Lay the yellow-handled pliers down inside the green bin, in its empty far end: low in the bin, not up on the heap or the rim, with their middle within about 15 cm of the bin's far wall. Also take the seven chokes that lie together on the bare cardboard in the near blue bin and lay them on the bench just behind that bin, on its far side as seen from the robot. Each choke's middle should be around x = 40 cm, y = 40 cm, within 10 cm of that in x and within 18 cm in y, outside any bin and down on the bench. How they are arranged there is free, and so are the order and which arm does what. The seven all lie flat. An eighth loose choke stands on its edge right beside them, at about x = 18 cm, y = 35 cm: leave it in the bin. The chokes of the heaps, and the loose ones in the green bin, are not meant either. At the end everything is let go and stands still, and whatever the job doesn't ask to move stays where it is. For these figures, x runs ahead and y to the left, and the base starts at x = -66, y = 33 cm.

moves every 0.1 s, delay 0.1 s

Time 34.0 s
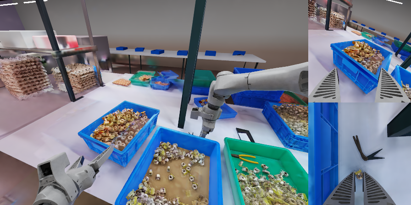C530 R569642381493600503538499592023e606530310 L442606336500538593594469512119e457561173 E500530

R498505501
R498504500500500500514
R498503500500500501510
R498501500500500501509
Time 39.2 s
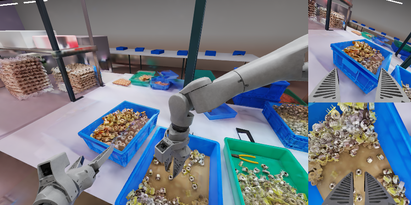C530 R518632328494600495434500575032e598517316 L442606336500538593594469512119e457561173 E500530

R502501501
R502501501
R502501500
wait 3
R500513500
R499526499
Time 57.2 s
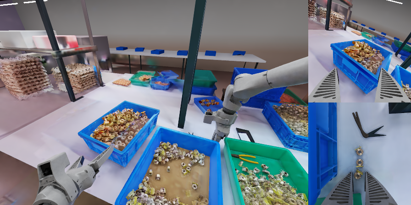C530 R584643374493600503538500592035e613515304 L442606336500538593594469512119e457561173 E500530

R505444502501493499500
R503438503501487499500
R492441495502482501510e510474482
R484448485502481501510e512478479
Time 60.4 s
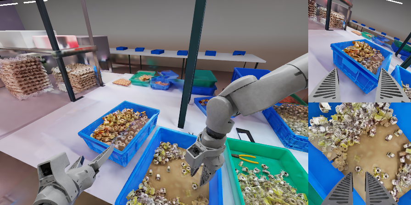C530 R544631320493600496450500586036e616502299 L442606336500538593594469512119e457561173 E500530

R499503498500498499500
R498504498
R499503499e501506501
Re503505499
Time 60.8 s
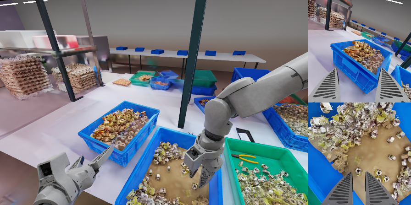C530 R543632319493600496448500585036e615503300 L442606336500538593594469512119e457561173 E500530

R502501499
R502501500
hold
hold
hold
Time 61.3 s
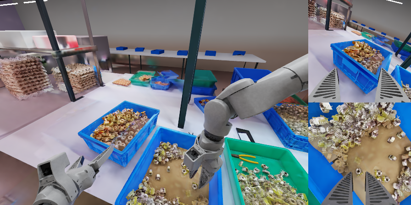C530 R543632319494600496448500585036e615505300 L442606336500538593594469512119e457561173 E500530

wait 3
R500512500
R501525501
R501525500
R501518497
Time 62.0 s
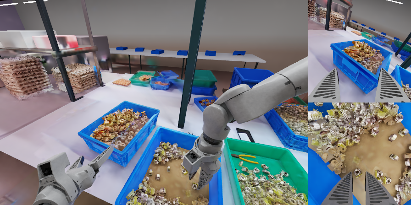C530 R543637320493600497448499586036e614507302 L442606336500538593594469512119e457561173 E500530

R500509499500499500479
R501504500500500500479
R500501500500500500484
R500500500500500500486
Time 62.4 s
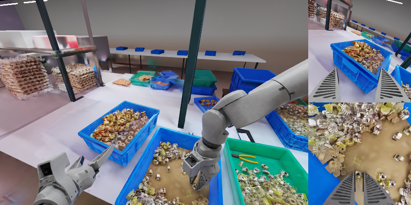C530 R543641319494600496448500585023e614509302 L442606336500538593594469512119e457561173 E500530

R502481502500500500486
R503462503500500500486
R507455515501507501490e515484479
R511457528501514501490e515491479
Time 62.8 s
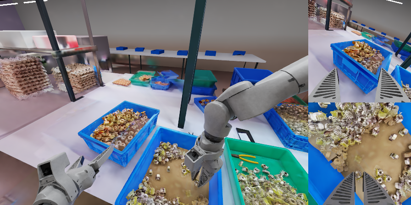C530 R544632320494600496449500586023e616505300 L442606336500538593594469512119e457561173 E500530

R515461537501519501490
R517465540501521500490
R518466541501521500490
R518466541501521500490
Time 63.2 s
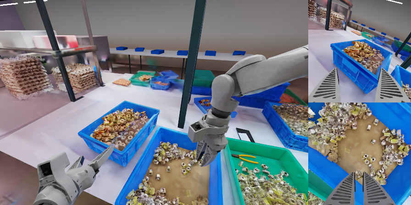C530 R551618333493600498473500596023e619502294 L442606336500538593594469512119e457561173 E500530

R510479525501513500490
R503492509501504500490e501502499
R499498500e502504499
hold
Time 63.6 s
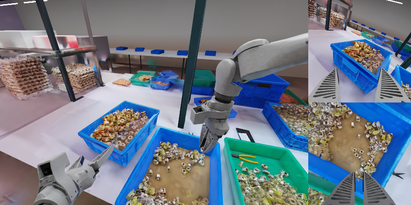C530 R554611342493600500487499599023e619501293 L442606336500538593594469512119e457561173 E500530

hold
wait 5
R506500514500503500490
R512500528500507500490
R512501533500507500490
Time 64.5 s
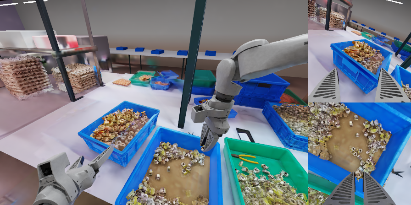C530 R556611345493600500490499600023e619502294 L442606336500538593594469512119e457561173 E500530

R511503532499507500490
R512503533499507501490
R512503533500507501490e494511511
R507502521500504500490
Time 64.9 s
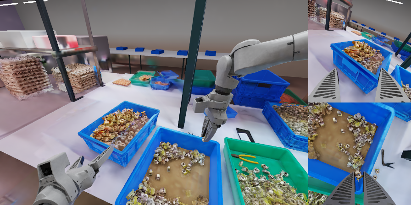C530 R561611359493600501501499600023e617504298 L442606336500538593594469512119e457561173 E500530

R508504518499505500490
R511503527499507500490
R512503533500507500490
R505503519500504500490
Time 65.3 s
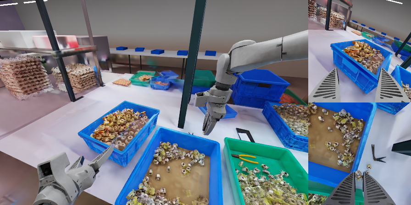C530 R566611370493600502510499599023e614506302 L442606336500538593594469512119e457561173 E500530

R504506519499505501490
R507508527499507501490
R510510530499508501490
R506521523499508501490
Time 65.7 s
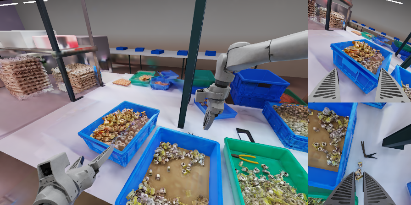C530 R571613380493600503519499598023e610510306 L442606336500538593594469512119e457561173 E500530

R502531517499508501490
R500534513499508500490
R500535510499508500490
R500536507499507500490
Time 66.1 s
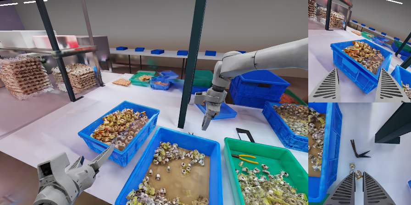C530 R572623388493600503530499595023e605517311 L442606336500538593594469512119e457561173 E500530

R500534505499507500490
R498523503500505501490
R498520500e497517501
R498519500
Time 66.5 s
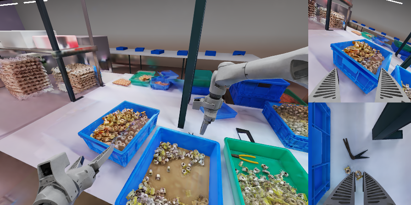C530 R572633391493600504537499593023e602524314 L442606336500538593594469512119e457561173 E500530

R502520499
R500515501
R498511502
R498509502
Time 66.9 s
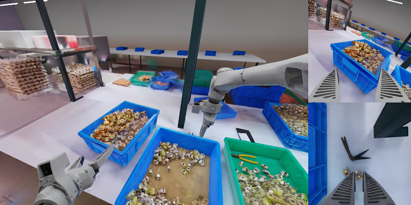C530 R573639390493600503538500592023e601529314 L442606336500538593594469512119e457561173 E500530

R498507502
R498506502
R498506502
R498506502
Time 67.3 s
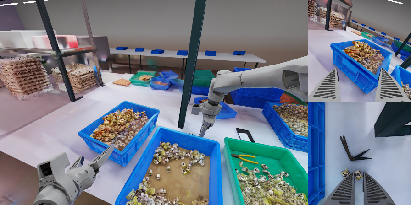C530 R573642390493600503538500592023e600530314 L442606336500538593594469512119e457561173 E500530

R498506502
R498504502500500500514
R498502502500500500508
R497501501500500500506
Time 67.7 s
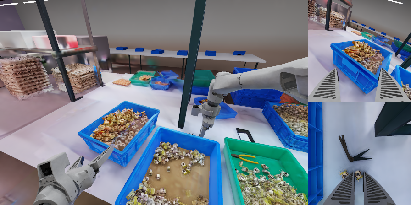C530 R573644391493600503539500592027e600531315 L442606336500538593594469512119e457561173 E500530

R497500500
hold
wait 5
R500484499
R501467498
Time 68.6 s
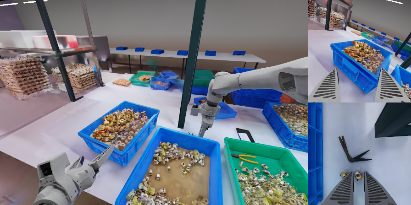C530 R572643391493600503538500592030e600530315 L442606336500538593594469512119e457561173 E500530

R497454493501505500500
R493450487501510500500
R488449484501511500500
R486451482501512499500
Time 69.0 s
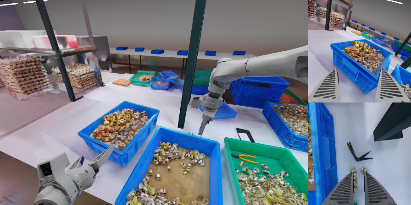C530 R568627386493600503546500589030e603522313 L442606336500538593594469512119e457561173 E500530

R485464478500511499500e505489496
R485477475500510499500
R487488473499509500500
R487497470499508499500
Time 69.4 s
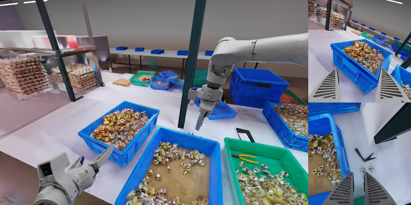C530 R560613378494600506559499581030e604517312 L442606336500538593594469512119e457561173 E500530

R485502469499508499500e503485497
R483500473501509499500e503485496
R479500476502509499500
R487501485501506500500
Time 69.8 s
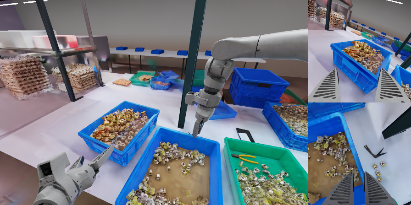C530 R553614365494600504568501574030e605514311 L442606336500538593594469512119e457561173 E500530

R489506485501506500500e503483495
R484512480501508500500e503480494
R481507485503507500500
R482512484502507500500
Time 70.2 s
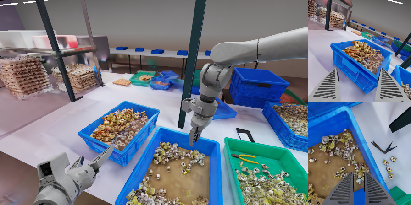C530 R547618356495600504575501567030e606510309 L442606336500538593594469512119e457561173 E500530

R484517482501507500500
R485517484501507500500
R491511490501505500500
R493511492501504500500
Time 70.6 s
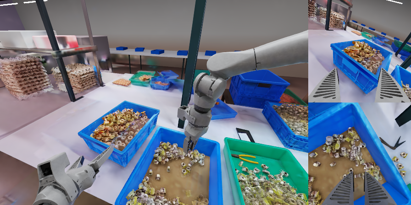C530 R541624349496600506580500560030e607509309 L442606336500538593594469512119e457561173 E500530

R494513492500504500500
R494513491500503500500
R495511493500503500500
R496510494
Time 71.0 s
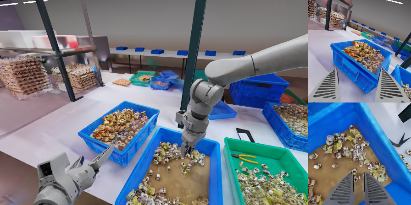C530 R538628346496600507583499556030e606510309 L442606336500538593594469512119e457561173 E500530

R497508495500502500500
R498507495
R498506496500502500500
R499506497
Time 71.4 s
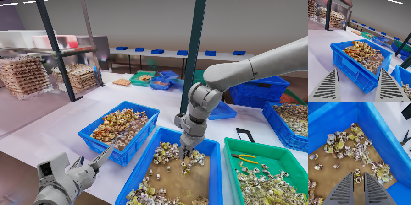C530 R536630345496600507584499554030e606511310 L442606336500538593594469512119e457561173 E500530

R499506497499502500500
R499506496e497495502
R500504499e497493501
R498499502
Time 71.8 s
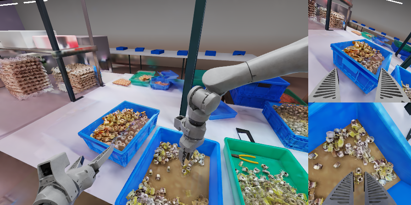C530 R536632343497600506585500553030e605511310 L442606336500538593594469512119e457561173 E500530

hold
hold
hold
R500513502501502500500
R498526502
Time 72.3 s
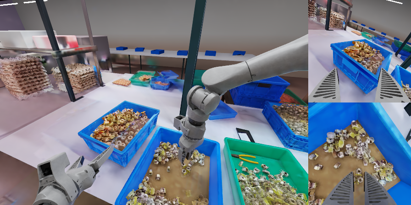C530 R536633343496600506585500552030e605511311 L442606336500538593594469512119e457561173 E500530

R500526500
R500519499
R501510500500500500485
R501505500500500500485
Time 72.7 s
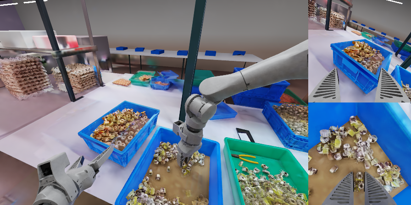C530 R535640344496600507586500552026e604515312 L442606336500538593594469512119e457561173 E500530

R501502501500500500486
R501501502500500500489
R503482500500500500489
R505462499500499500489
